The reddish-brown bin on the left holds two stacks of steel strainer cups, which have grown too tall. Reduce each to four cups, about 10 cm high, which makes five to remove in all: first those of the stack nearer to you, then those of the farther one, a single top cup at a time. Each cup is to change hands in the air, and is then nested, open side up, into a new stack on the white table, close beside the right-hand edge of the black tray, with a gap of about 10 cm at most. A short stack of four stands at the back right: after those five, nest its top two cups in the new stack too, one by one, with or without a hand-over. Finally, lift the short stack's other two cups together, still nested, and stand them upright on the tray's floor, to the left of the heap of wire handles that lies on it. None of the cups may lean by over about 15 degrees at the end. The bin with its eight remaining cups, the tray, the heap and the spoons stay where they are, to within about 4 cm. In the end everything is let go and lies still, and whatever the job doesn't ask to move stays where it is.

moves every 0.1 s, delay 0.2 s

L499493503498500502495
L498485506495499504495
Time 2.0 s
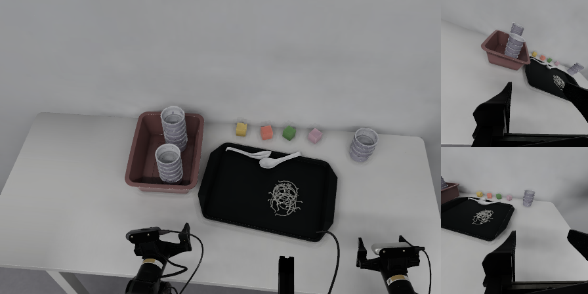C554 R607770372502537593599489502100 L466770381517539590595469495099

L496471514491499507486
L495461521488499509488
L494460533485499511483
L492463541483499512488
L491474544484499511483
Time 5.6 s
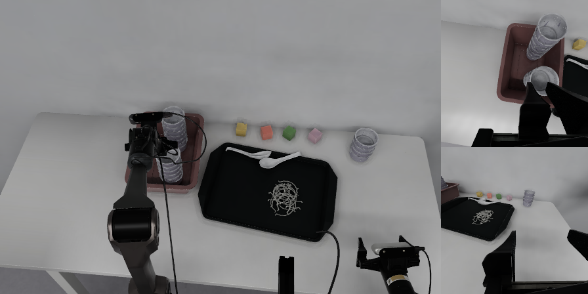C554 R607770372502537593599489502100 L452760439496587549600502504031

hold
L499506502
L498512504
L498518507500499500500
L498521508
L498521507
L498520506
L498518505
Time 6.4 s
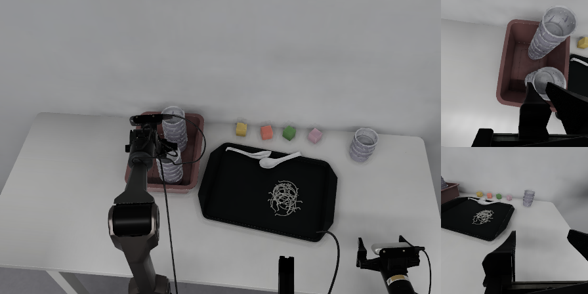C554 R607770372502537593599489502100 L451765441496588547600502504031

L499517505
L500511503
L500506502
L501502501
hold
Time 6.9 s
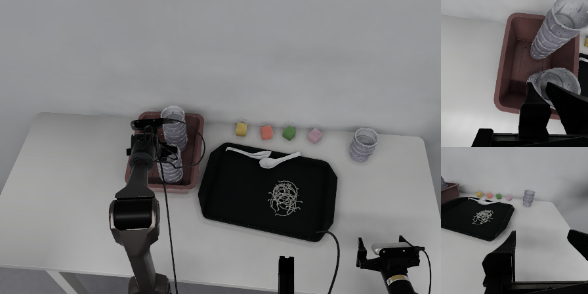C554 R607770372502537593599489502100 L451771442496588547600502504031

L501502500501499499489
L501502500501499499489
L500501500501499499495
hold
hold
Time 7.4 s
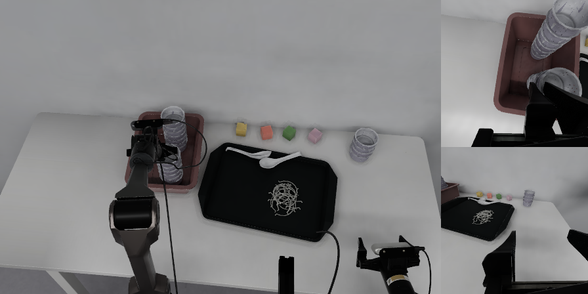C554 R607770372502537593599489502100 L451772442496588548600502504021

hold
L501499500500500500480
L501499500500500500480
L501499500500500499493
hold
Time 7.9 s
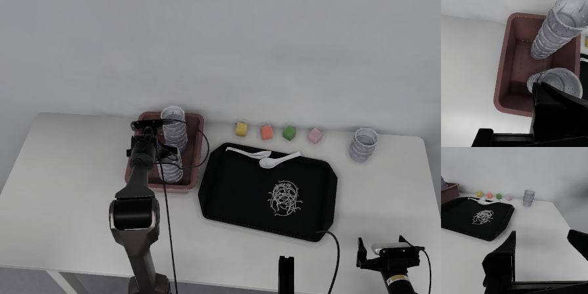C554 R607770372502537593599489502100 L451772442496588548600502505006

hold
hold
L500490500
L500480500
L500468500
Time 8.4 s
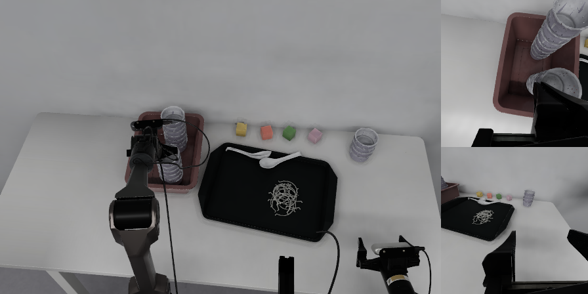C554 R607770372502537593599489502100 L451772442496588548600502505005

L500459500
L508460498501503501496
L516465496501506501496
R496495504499498500500 L529478494500512500496
R492490507499495501500 L540487494500516500496
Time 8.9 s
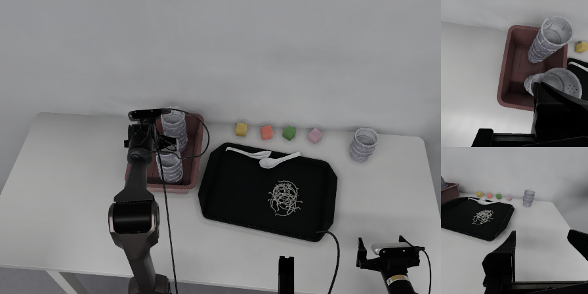C554 R607770372502537593599489502100 L451761443497587548600502504005

R490486509500494501500 L541493494500517500496
R483478517501491501500 L542495494500517500496
R478474523500489502500 L543496494501517500496
R475471526500488502500 L543497493501517500496
R472473528500489502500 L542499493500516500496
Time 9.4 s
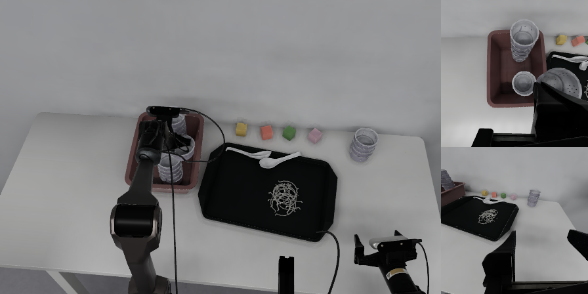C554 R603768375495541591599491510100 L465757441506588548599502485005

R470478530500489502500 L541502493500516500496
R468480531500489502500 L541504493500517500496
R477485522500493502500 L530503495500512500496
R476489522500493502500 L530507495500512500496
R471493524500492501500 L534510496500513500496
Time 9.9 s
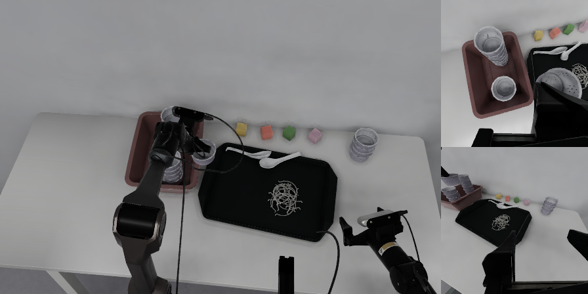C554 R592760386480544588596494526100 L481757438516587546593502463005

R465492529500490501500 L540513495500516500496
R474491522501493501500 L530510497500512500496
R473495521501493501500 L530511496500512500496
R469500521500492501500 L533512496500513500496
R462501524500491501500 L540513495500515500496
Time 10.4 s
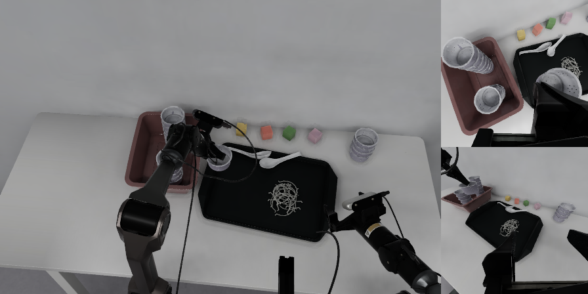C554 R582758395470546584593496535100 L493760437524587542586502448005

R472498518501493500500 L530510497500511500496
R471501517501494500500 L531509497500512500496
R467505517501493500500 L535508498501513499496
R461507520501492501500 L541509497501516499496
R471504515501494501500 L531507498501512499496
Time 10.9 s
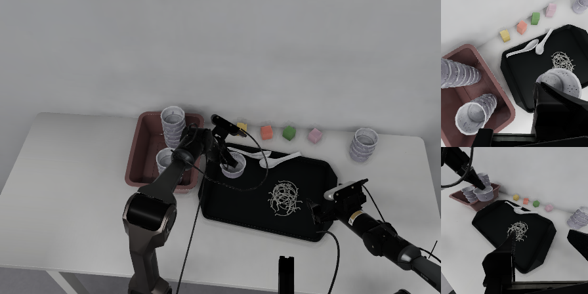C554 R570762403462549579590497544100 L504765434530588537576501435005

R470506513501494501500 L531507498501512499496
R468509511501494500500 L533507498501512499496
R466510511501494500500 L535507497501513500496
R470508510501495501500 L532507497501512500496
R475506509501496501500 L527506497501510500496
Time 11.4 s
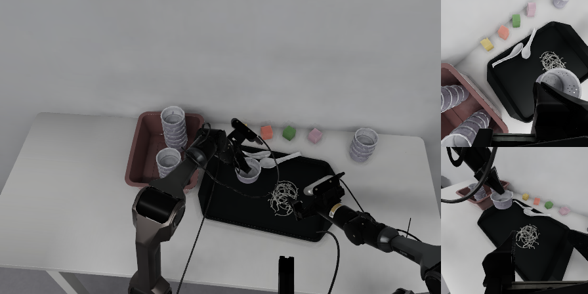C554 R558767408456551574585498552100 L516769433537588531563501423005

R479505507501496501500 L523505496500509499496
R483504506501497501500 L520504497500507499496
R485503504501497501500 L517503497500506499496
R486501504502497501500 L515503497500506500496
R487501503502497501500 L514503497500505500496
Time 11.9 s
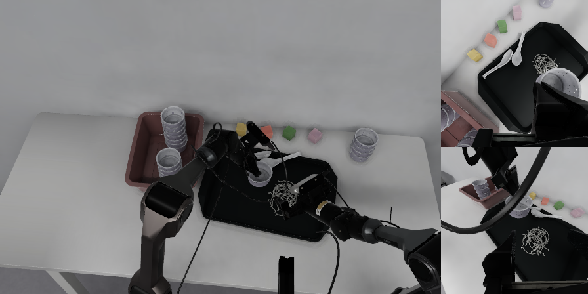C554 R550771411453552571583499556100 L525771432540588527554501416005

R487500503502497500500 L514503496500505500496
R488500503502497500500 L513503496499505500496
R489500503 L512502496499505500496
R492499503 L509501496499503500496
R493498502 L506501496
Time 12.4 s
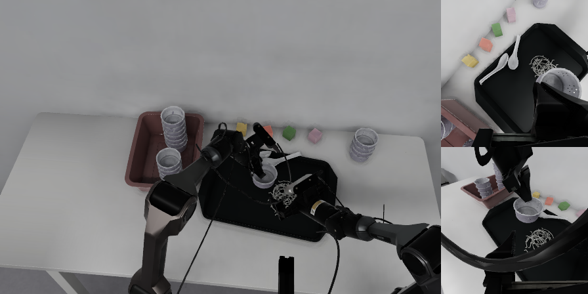C554 R547773412451552570582499558100 L529773432542587525549502413005

R495496502 L505501496
R495496502 L504501497
R496496502 L504501497
R496496502 L505501497
R497497501 L504500497
R498499500 L502500498
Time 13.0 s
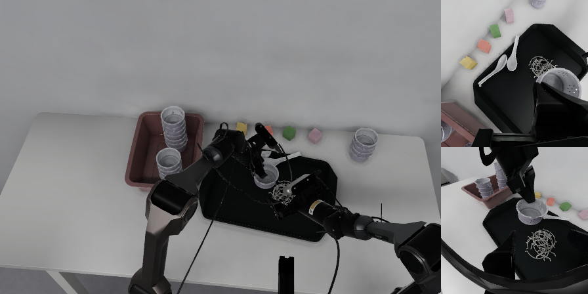C554 R546773412451552570581499558100 L530773432542587524548502412005

hold
hold
hold
hold
R494501506
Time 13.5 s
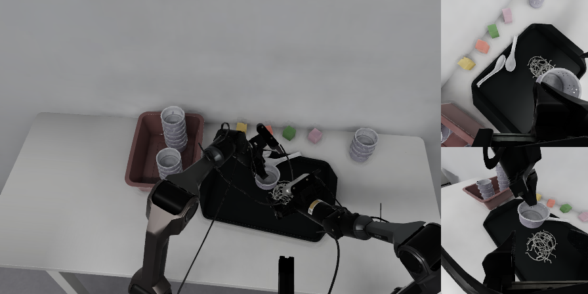C554 R545773412450551570581498559100 L531773431542588524547501412005

R487501513
R480501520
R477501524
R480502522
R484504519
R488505515497501499500
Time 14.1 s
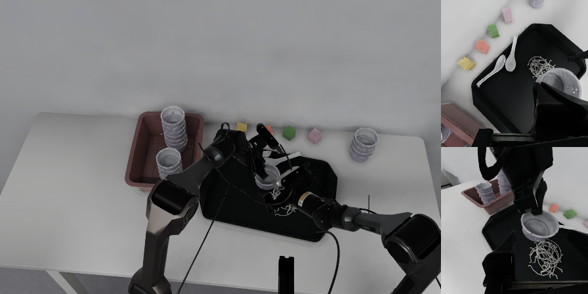C554 R538772420449549571581498559100 L531773431542588524547501412004

R490504513497501499500
R495504507497500500490
R498503502497500500490
R501504499497500500494
R502503499
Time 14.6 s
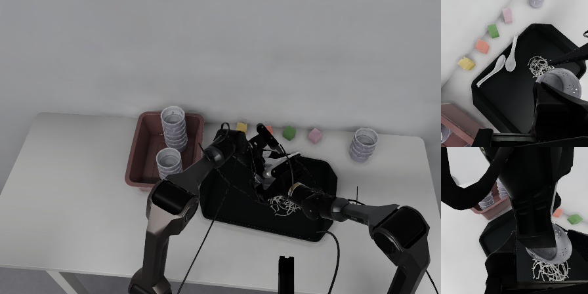C554 R533773426450549571581498559093 L531773431542588524547501412004

R502503500
R502503500
R502502500499500499476
R501502500499500499476
R501501500500500499487
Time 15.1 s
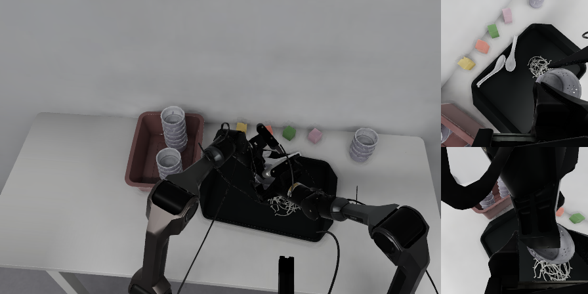C554 R533773426449551570581499559085 L531773431542588523547501412004

R499500499500500500490
R499500499500500500490
R499500499500500500491
L500499500501500500518
L500499500501500500518
L496492499501500500513
L492485497
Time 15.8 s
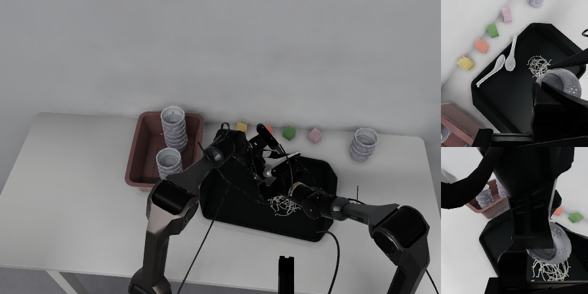C554 R533774426450551570581499559076 L531773431542588523547501412014

L486478496
L480473495
R509501500500502500490 L468480498500493500500
R517503499500504500490 L459487501500487500500
R530506498500508500490 L454496503499483501500
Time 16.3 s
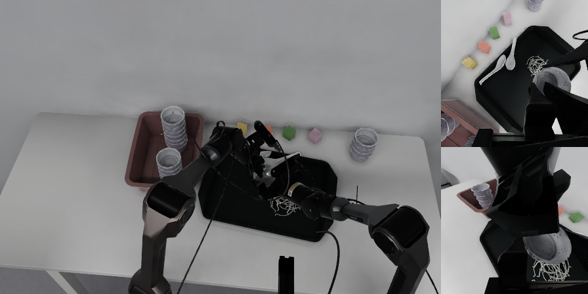C554 R533774426450551570581499559076 L528767430543587524547501412021

R541504498501511501490 L452501505500481501500
R538500500502510501490 L459501506500483501500
R540500500503510501490 L461501506501484501505
R542500500503511501490 L461501506501484501505
R543501499503511501490 L461501505501484501500
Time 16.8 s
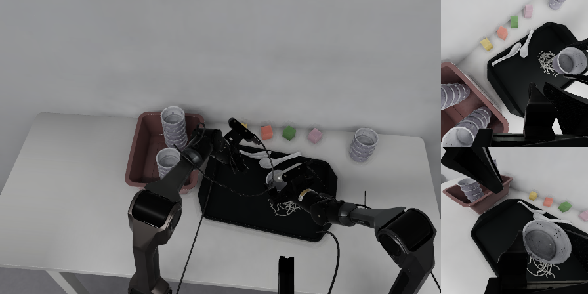C554 R544778423457554573586499551076 L512766431537588531565500424023

R544502499503512501490 L460501505501484501500
R545502499503512501490 L458501505501484501500
R543501498503511501490 L460501505501484501500
R544502498503511501490 L459501505501484501500
R545502498502512502490 L459501505501483501500
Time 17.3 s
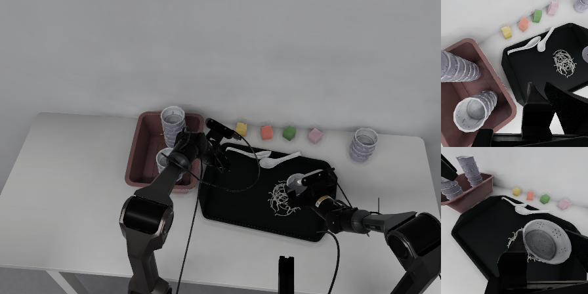C554 R561781422469553579592498538076 L498766433529588538579500439026

R543502498502511502490 L460501504501484501500
R543503497502511501490 L460501504501484501500
R543504496503510501490 L459501504501484501500
R541504496503510501490 L460501503501484501500
R540505496503510501490 L459501503501484501500
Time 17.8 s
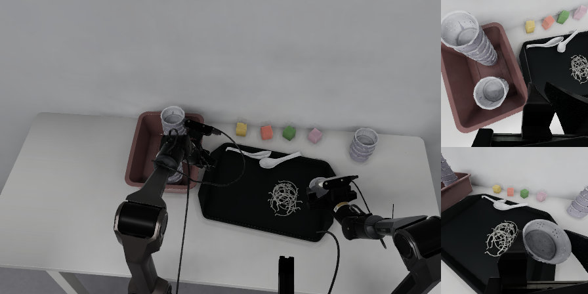C554 R579784420482553583597498523076 L484767435520587544591500458026

R541507497502510501490 L458501503501484502500
R539508496502509501490 L460501503500484502500
R538511495501509501490 L460501503500484501500
R535511495501508500490 L463501502501485501500
R531511495501508500490 L466501502501487501500
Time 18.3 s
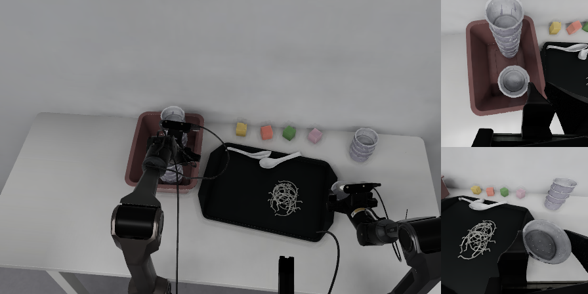C554 R596787419494552585600498508076 L469768437510588547598501478026

R526509496501506501490 L471502501500489501500
R516505497501504501490 L480501500500493502500
R513504497501503501490 L482501500500494502500
R512504497 L483502501500494502500
R512505496501503501490 L482502501500493501500
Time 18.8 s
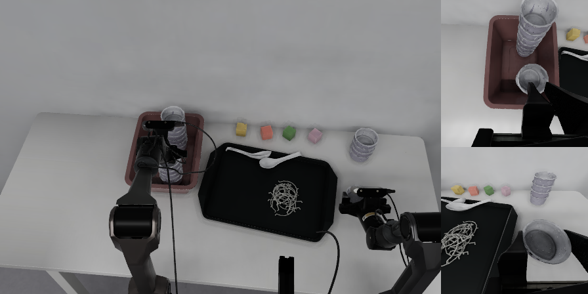C554 R606791418503551586600498498076 L460768438503587549600500493026

R510504496 L483502501500494501500
R509503496501502501490 L484502501500495501500
R509503497500502501490 L485503501500495501500
R508503497500502501490 L485503501500495501500
R508504497 L485503501500495502500
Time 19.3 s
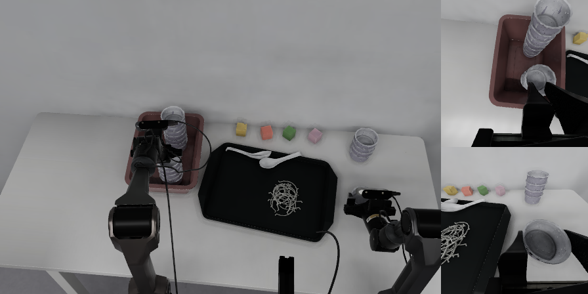C554 R611792417506551586600498494076 L455768439500587549600500500026

R506503497 L488503501499497502500
R503501497 L491503501
R500500497 L493502501
R500500497 L494501500
R500500497 L494502499
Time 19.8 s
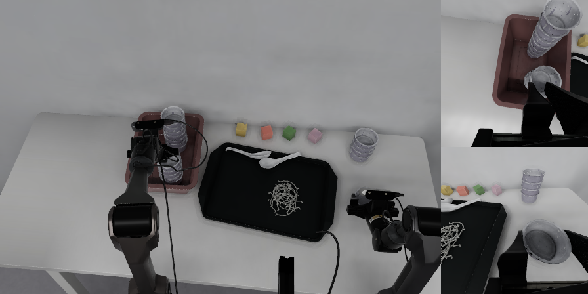C554 R613793417507551585600498493076 L453769439498587549600501504026

R500500497 L494502499
L495502499
L497502499
hold
hold
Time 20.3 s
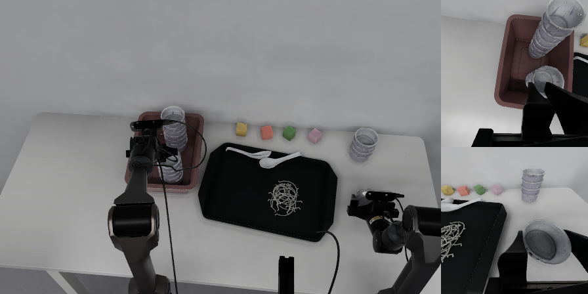C554 R613794416507551586600499493076 L451769439496587549600502504026

hold
R500503500 L500503501
R500505500 L500506503
R500506500 L500506503
R500506500 L501506504
R500507500 L501505505
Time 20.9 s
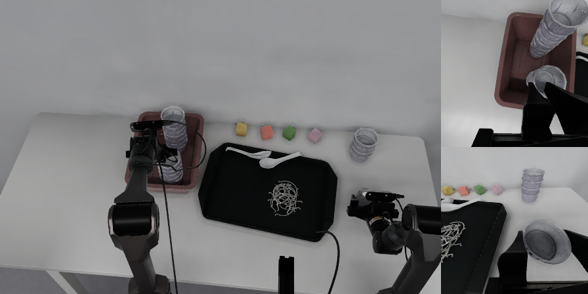C554 R613794416507551586600499493076 L451770439496588548600502504026

R500506500 L501505505
R500507500 L501506505
R500507500 L502508505
R500506500 L502507504
R500507500 L502508503
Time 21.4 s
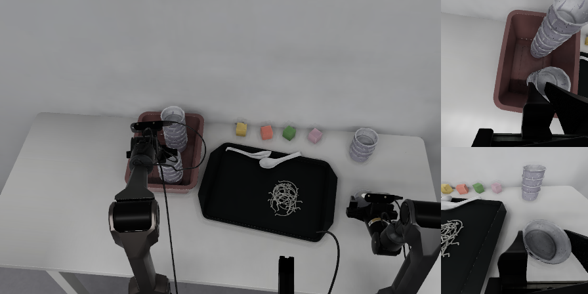C554 R613797416506551586600499493076 L451773441496588548600502505026

R500507500 L502509503
R500507500 L502508502
R500506500 L502508502
R500507500 L502509502
R500506500 L502508501
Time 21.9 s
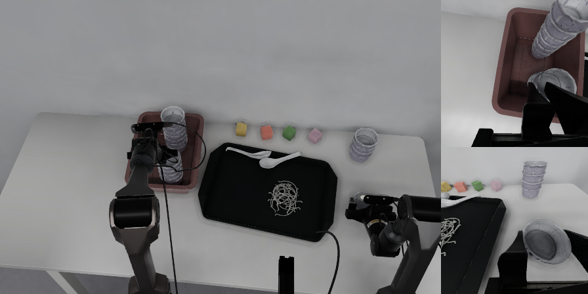C554 R613799416506551586600499493076 L451775442496588548600502505026

R501504500 L502505501
L503503500
L503501500
L503501500
L502501500501500500494
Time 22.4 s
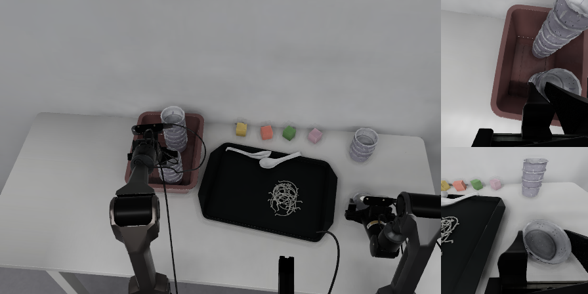C554 R613800416507551586600499493076 L451777442496588548600502505026

L502501500501500500494
hold
hold
hold
hold
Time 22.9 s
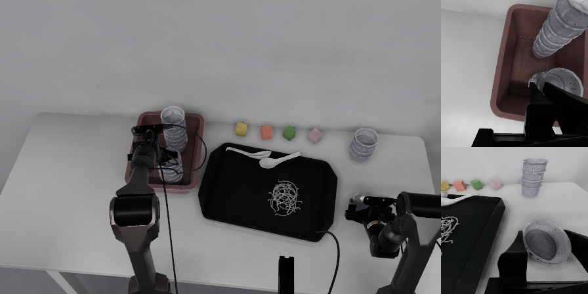C554 R613800416507551586600499493076 L451778442496587548600502506021

R500501499500501500524 L501499500500500500479
R500501499500501500524 L500499500500500500479
R500500500500501500516 L500499500500500500493
hold
hold
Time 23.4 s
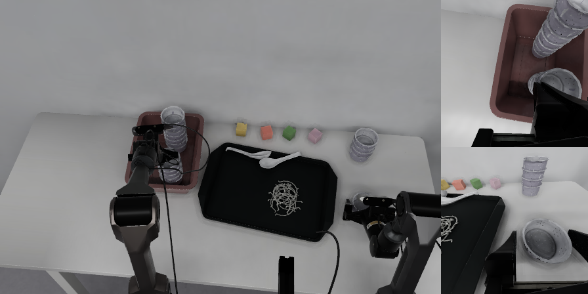C554 R613801416507551586600499493098 L451778442496587548600502505005

hold
hold
hold
hold
hold
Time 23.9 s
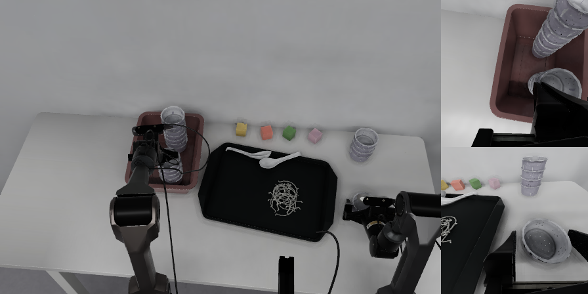C554 R614801416507551586600499492099 L451778442496587548600502505005

hold
R499492499 L500490500
R499485498 L500480500
R499478495 L500468500
R500476492 L500460501
R499474491 L507462499501503500496
R499474491497500500500 L515467497500506500496
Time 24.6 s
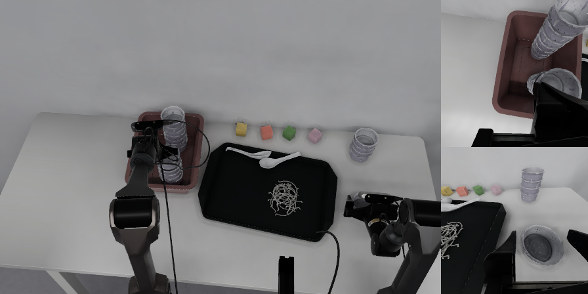C554 R613794416507549587600499492099 L451772443496588548600502505005

R490481492497497500500 L529480495500512500496
R481487493497494499500 L539489494500516500496
R478492495497493499500 L539495494500516499496
R472494496498491499500 L541498494500516499496
R466495498498489499500 L543500493499517499496
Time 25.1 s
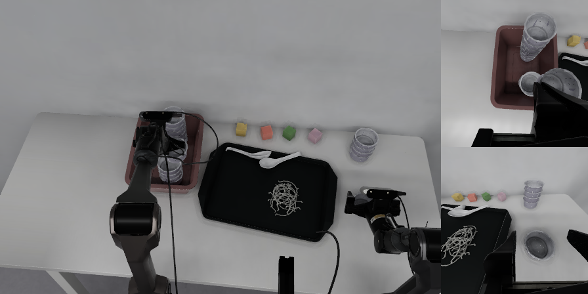C554 R610784414504549587600500495099 L459762442501587549600503493005

R466495499499489499500 L541501493499516499496
R464494499499489499500 L542502492499516499496
R462491501500489499500 L543503493499517499496
R465491501500489499500 L540504493499516499496
R464491501500489499500 L541506494499516499496
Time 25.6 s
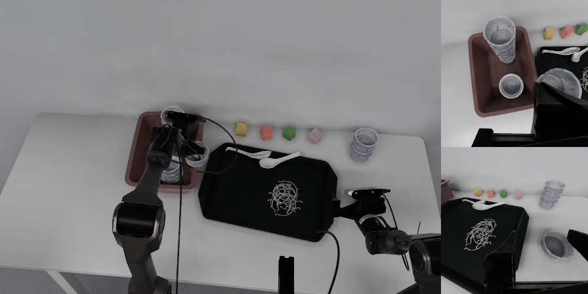C554 R596782412491550586599500510099 L476762439512587547595503470005

R462491501500488499500 L543509494499517499496
R463492501500489499500 L540509495499516499496
R463492501500489499500 L541509496499516499496
R461491501500489499500 L543509497500516498496
R464492501499489499500 L541509497500515498496
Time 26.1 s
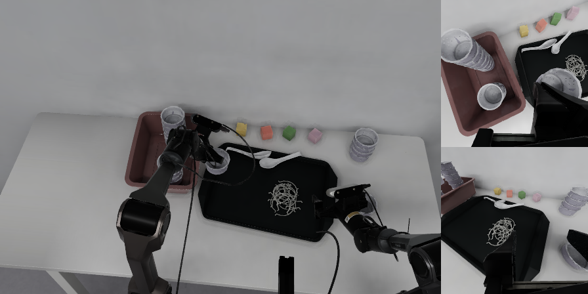C554 R580779412478550584597499526099 L492764436522588542586503449005

R463493501499489499500 L542509497500516498496
R461494500499488499500 L544509498501517499496
R462495500499488499500 L542508498501516499496
R462496499499488498500 L542508497500516499496
R463497499499488498500 L540508497500515498496
